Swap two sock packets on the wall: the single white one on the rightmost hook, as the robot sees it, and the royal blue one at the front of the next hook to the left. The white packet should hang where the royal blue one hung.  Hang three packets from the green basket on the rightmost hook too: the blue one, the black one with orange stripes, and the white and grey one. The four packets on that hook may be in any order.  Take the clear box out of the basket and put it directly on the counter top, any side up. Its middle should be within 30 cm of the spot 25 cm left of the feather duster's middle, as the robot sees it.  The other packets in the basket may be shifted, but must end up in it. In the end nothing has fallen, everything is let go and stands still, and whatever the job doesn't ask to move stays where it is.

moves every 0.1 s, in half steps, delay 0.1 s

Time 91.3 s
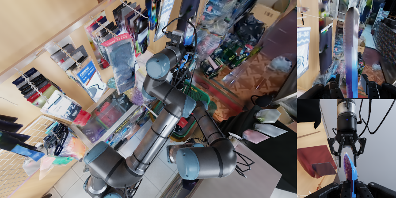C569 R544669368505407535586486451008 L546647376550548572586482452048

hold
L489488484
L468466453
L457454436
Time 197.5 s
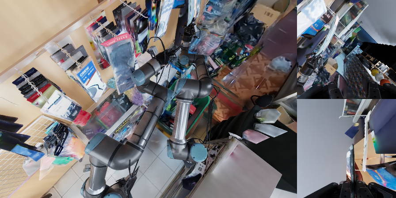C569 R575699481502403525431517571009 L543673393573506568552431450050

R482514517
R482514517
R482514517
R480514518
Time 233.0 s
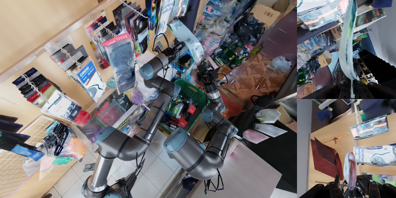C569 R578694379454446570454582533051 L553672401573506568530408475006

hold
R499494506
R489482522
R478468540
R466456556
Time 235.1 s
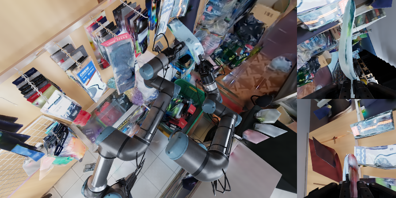C569 R571686389454446570454582533011 L553672401573506568530408475006

R500502500500500500488
R500502500500500500490
R500502500500500500490
R500502500500500500490 L500500500500500500540
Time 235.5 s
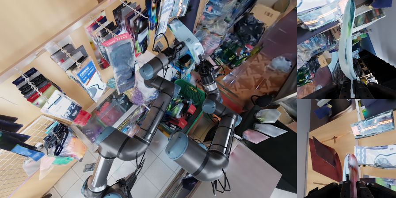C569 R571686389453446570454583533009 L553672401574506568530408474006

L500500500500500500540
L500500500500500500540
L500500500500500500540
L500500500500500500531
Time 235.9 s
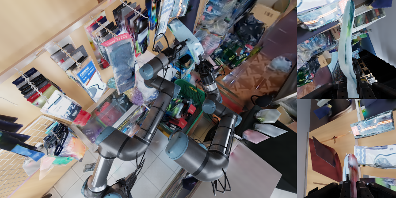C569 R571687389453446570454583533009 L553672401574506568530408474027

L500500500500500500516
hold
hold
hold
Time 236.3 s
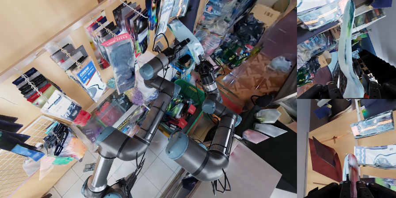C569 R571687389453446570454583533009 L553672401574506568530408474050

hold
L495500497502500504500
L483500490513500513500
L467502478527502526500
L451504465539502536500
L440504457549504543500
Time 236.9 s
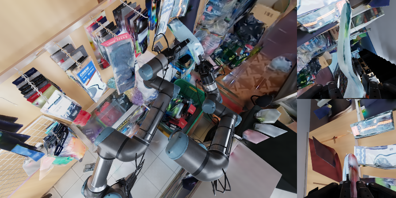C569 R571687389453446570454583533009 L552672400573506568535411470050

L437506453549504546500
L448506459542504539500
L462504470528502527500
L476504481518502516500
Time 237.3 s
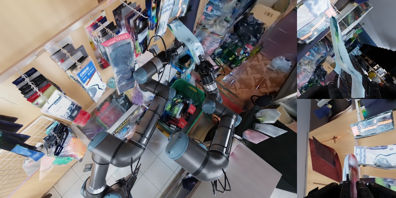C569 R571687389453446570454583533009 L545672395573506568549426453050

L487502490509500508500
L493502496
L497502498
hold
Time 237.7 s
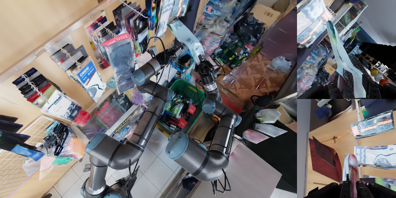C569 R571687389453446570454583533009 L543672393573505568552431449050

hold
hold
R501494505
R510482518503500502490
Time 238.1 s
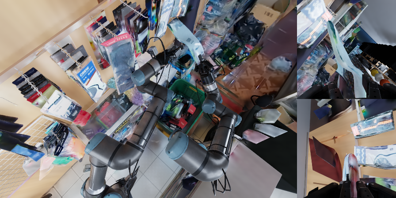C569 R571686389453446570454583533009 L543673393573505568552432449050

R525464541510500503490
R538444568515500507490
R553424598521502508490
R565410628529502510490
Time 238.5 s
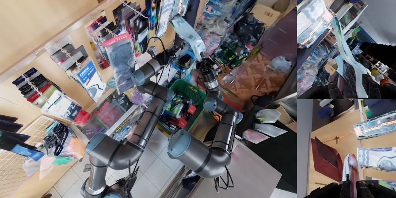C569 R574682393454443568453581536009 L543673393573505568552432449050

R573406654534502514490
R576410679537502516490
R575422697541502520490
R570444713543502521490
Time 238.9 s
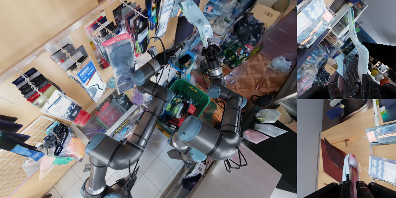C569 R582671411458432561450573547009 L543673393573505568552431449050

R559470723546500525490
R545502723545500530490
R529534719544500531490
R512566708543500533490
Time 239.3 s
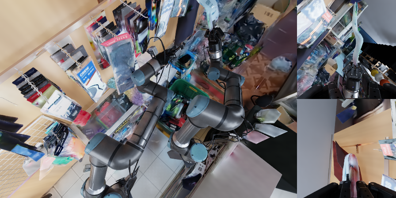C569 R590665437466418547443558559009 L543672393573505568552431449050

R496594692540498534490
R482616672538498534490
R472632647533498534490
R465642624529498534490
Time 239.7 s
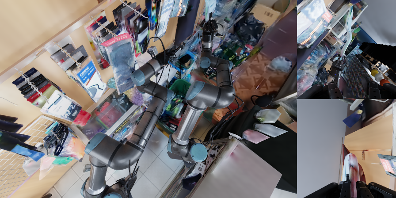C569 R591674461478408531437538567009 L543672393573505568552431449050

R461642598525496532490
R461632577521496527490
R466614556517496522490
R473588537511498516490
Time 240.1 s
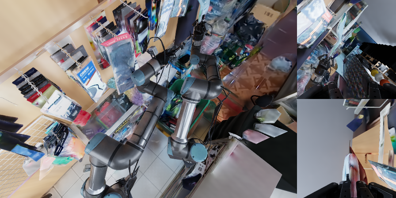C569 R587689474490403520432522570009 L543672393573505568552431449050

R481560524507498511490
R487536513503500507490
R493522508
R495512504
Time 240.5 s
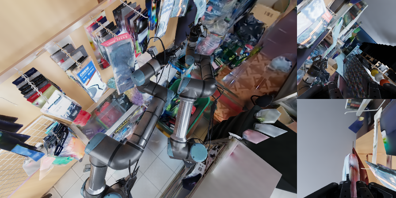C569 R585697477495401517430515570009 L543672393573505568552431449050

R496508502
R497506501
R497506501
R500504500
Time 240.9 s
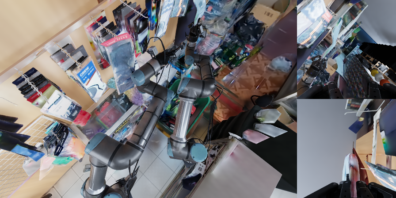C569 R584698477496401516430515570009 L543672393573505568552431449050

hold
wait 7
R490500508
R482504515
R476504520
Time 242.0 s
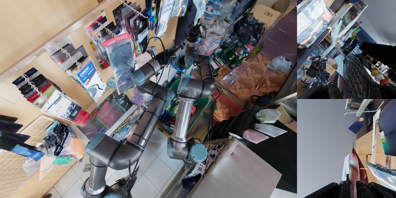C569 R584699478496401517430515570009 L543672393573505568552431449050

R468510525
R467510527
R473510521
R476510520
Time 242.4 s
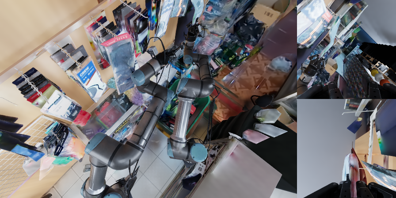C569 R581700480496401517430515570009 L543673393573505568552431449050

R477512519
R480514518
R480514518
R480516518
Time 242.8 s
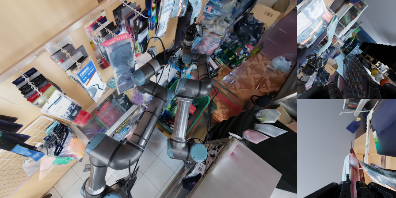C569 R579701482496401517430515570009 L543673393573505568552431449050

R481514516
R482512515
R483510513
R484510511
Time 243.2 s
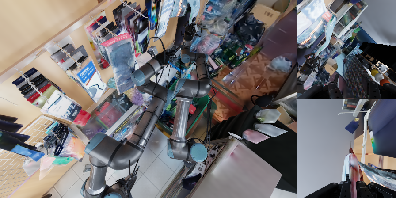C569 R577702484496401517430515570009 L543673393573505568552431449050

R486508512
R486508512
R487506511
R488506509
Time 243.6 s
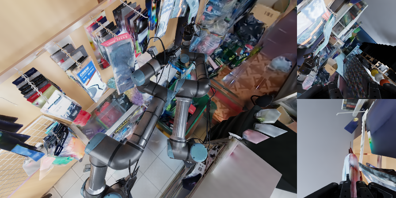C569 R575703486496401517430515570009 L543673393573505568552431449050

R488504509
R490504508
R490502508
R490502508
